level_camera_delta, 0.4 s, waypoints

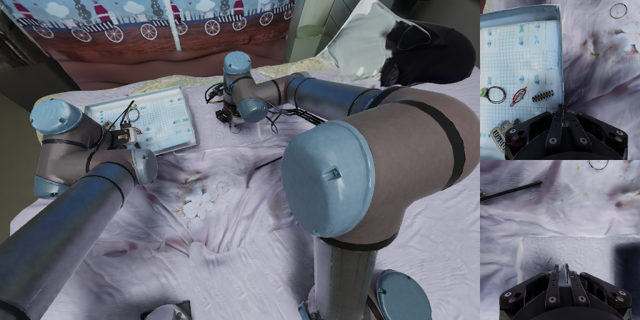R -32 720 488, -8 100 3, -98 -7 -21, 16. L -377 641 294, -4 99 16, 27 16 -95, 3. Camera 785, 0 91 41, 100 0 0

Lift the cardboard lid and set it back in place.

R494538503503500502501 L500500500500500500497
